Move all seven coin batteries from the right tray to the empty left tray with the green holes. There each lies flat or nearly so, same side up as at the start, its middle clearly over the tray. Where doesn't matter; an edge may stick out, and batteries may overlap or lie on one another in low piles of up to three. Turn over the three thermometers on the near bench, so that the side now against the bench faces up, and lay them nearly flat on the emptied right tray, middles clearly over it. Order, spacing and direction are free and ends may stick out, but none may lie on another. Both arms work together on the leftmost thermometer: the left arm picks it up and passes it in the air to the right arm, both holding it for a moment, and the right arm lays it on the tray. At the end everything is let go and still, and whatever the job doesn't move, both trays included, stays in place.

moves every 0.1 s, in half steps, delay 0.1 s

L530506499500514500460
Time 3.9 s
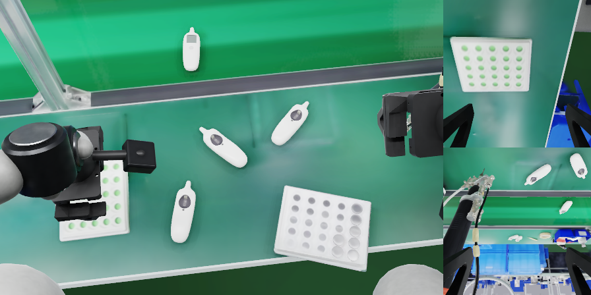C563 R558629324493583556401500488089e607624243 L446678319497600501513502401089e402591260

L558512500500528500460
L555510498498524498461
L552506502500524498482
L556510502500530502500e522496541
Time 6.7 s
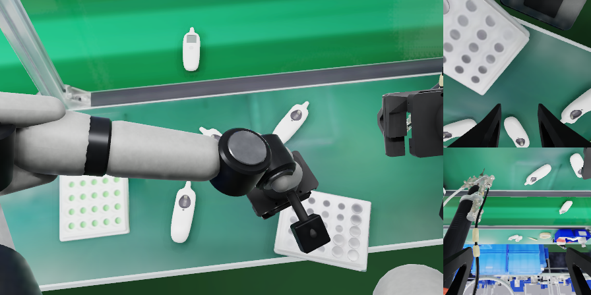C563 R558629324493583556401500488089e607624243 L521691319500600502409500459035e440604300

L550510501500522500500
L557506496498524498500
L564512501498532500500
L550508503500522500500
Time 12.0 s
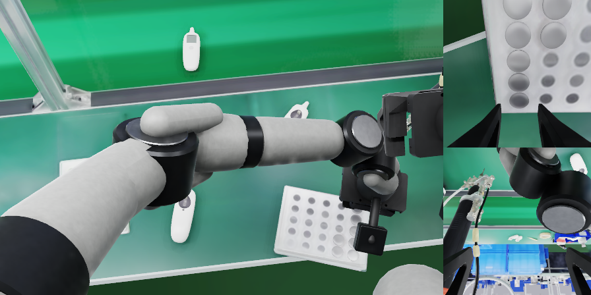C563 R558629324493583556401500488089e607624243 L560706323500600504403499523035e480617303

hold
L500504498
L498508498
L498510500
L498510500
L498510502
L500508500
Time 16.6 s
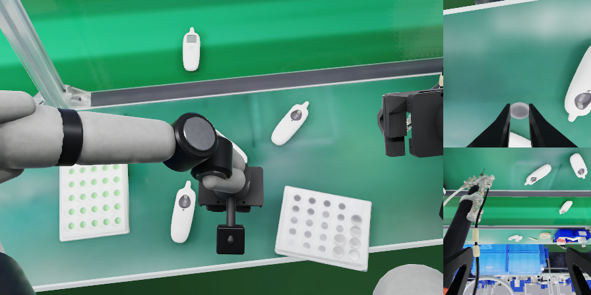C563 R558629324493583556401500488089e607624243 L499705323500600502400500502018e433599296

L432496499500494498500
L434496499500494500500
L432498501500494500500
L434496499500496498500
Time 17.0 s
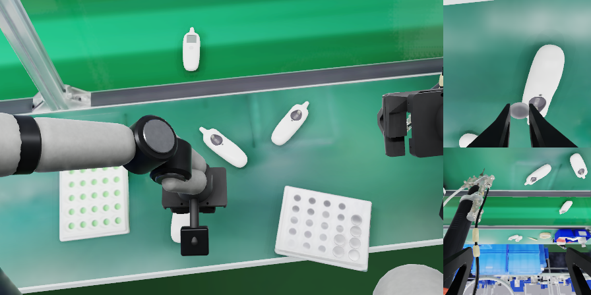C563 R558629324493583556401500488089e607624243 L485705323500600502400500498018e426595291

L432496499500494500500
L432498499500494500500
L434498499500496498500
L432498499500494500500
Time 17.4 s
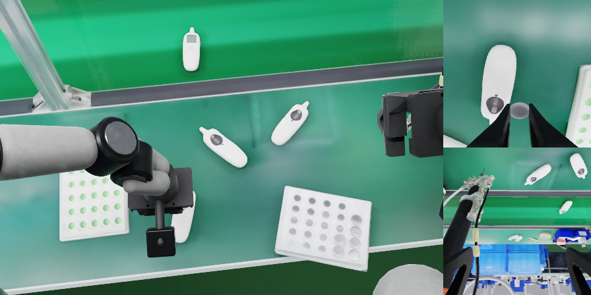C563 R558629324493583556401500488089e607624243 L472705322501600501400502494018e420592286

L427502502500492502500
L427504504500494502500
L431506503500494500500e478498476
L458502501e484502482
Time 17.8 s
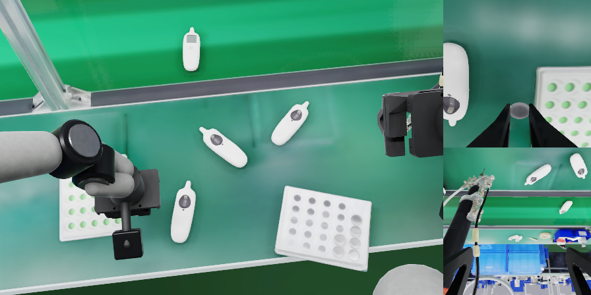C563 R558629324493583556401500488089e607624243 L458706321501600501401501490018e417590282

L472510503
L478516502
L477518504
L484514502
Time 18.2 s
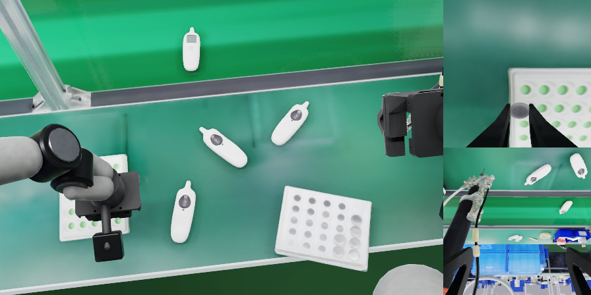C563 R558629324493583556401500488089e607624243 L452709321501600501401501489018e415591280

L488510503
L490508503
L490506503
L494506503
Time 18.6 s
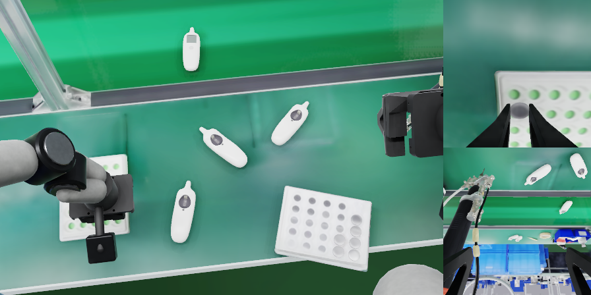C563 R558629324493583556401500488089e607624243 L450712321501600501401501489018e414592280

L494504503
L492504503
L494504503
L496502504
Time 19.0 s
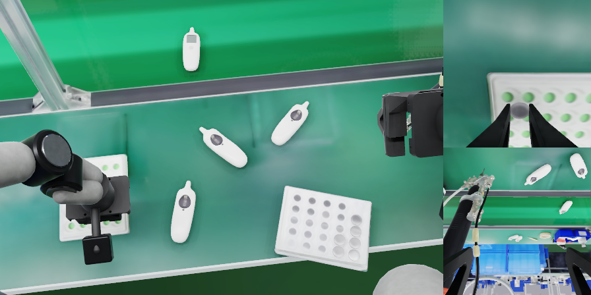C563 R558629324493583556401500488089e607624243 L448713321501600501401501489018e414593280

hold
L502498504
L502498504
L502498504
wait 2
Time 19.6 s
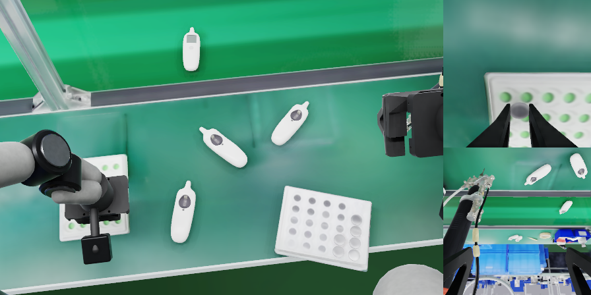C563 R558629324493583556401500488089e607624243 L448713322501600501401501489018e414593280

hold
L500500500500500500520
L500500500500500500520
L500500500500500500512
hold
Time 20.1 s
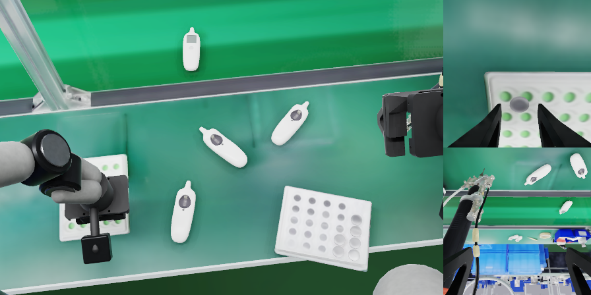C563 R558629324493583556401500488089e607624243 L448713322501600501401501489036e414592280

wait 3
L516464498500498500500
L535428494
L555440492500494502500
L564474489502492502500
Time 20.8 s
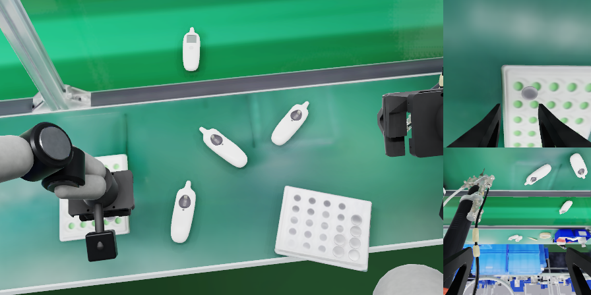C563 R558629324493583556401500488089e607624243 L454703322501600502401501487036e414589279

L564496481500492502500
L573498478498494500500
L573500480498494500500
L571500479498494500500
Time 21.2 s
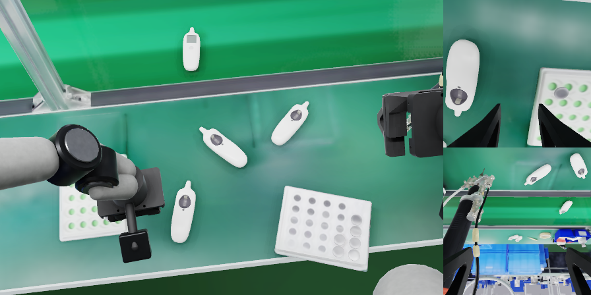C563 R558629324493583556401500488089e607624243 L466703320501600503402501481036e416589281

L573500480498494500500
L575500480500492502500
L575500480500494500500
L577498478498494500500
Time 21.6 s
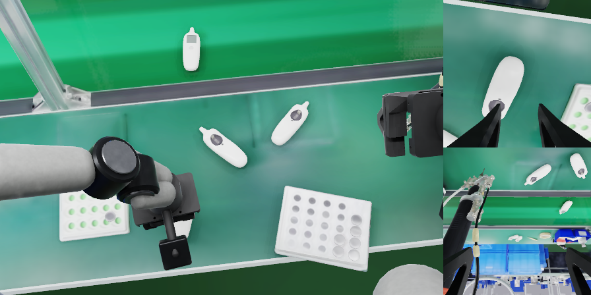C563 R558629324493583556401500488089e607624243 L480703317501600504403502477036e419593285

L575498480498492500500
L575496480498494500500
L573498476498494500500
L575498478498494500500
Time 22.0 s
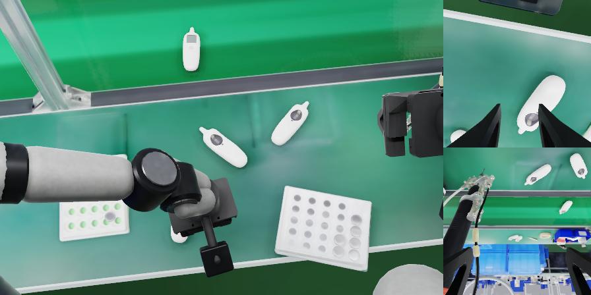C563 R558629324493583556401500488089e607624243 L494703315500600504404502471036e424599290

L575496478498494500500
L575496478498494500500
L575496476498494500500
L573498476496494502500
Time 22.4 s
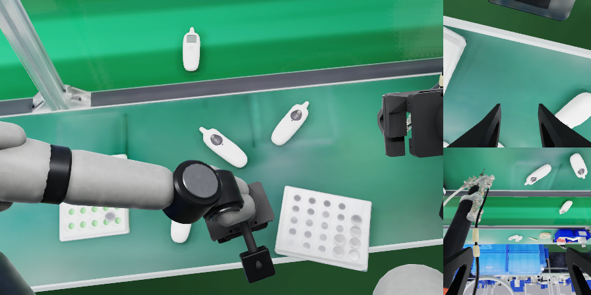C563 R558629324493583556401500488089e607624243 L508703312501600505406503467036e431605295

L571498477498494502500
L570498481498492502500
L566500481498494502500
L568498483498494500500
